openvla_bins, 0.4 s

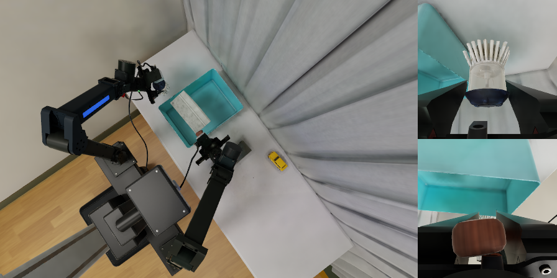R -16 6 830, -43 -53 73, -77 64 1, 22. L -228 -249 882, 56 -21 80, -36 -93 1, 56. Camera 1003, 0 -9 -100

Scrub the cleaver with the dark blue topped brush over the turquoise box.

128 128 128 128 128 128 32 200 116 77 148 140 134 46
